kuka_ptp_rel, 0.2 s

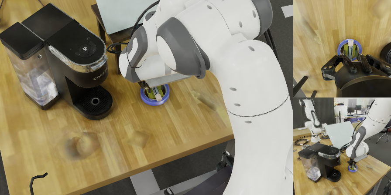R joints 5 34 -11 -126 16 160 -5, 533 -73 38, 0 0 -100, 27 96 0, 40. Camera -106 384 1176, 46 -30 -84, -55 -84 0

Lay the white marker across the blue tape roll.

PTP_REL {A1 1.23, A2 -4.94, A3 -1.65, A4 -1.91, A5 -2.15, A6 -2.91, A7 1.51}
GRIP(44.1)
